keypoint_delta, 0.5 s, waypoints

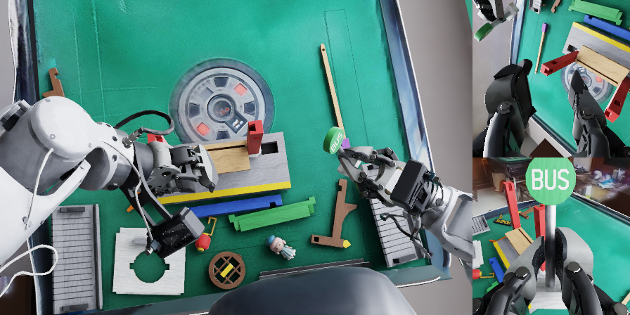R 181 851 153, -87 -3 50, 50 -4 87, 10. L -53 739 99, 64 77 -4, -72 58 -39, 34. Camera 1147, 0 98 17, 100 0 0

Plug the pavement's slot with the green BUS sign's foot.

R492498493501492502491492485 L650474556448520507455537443
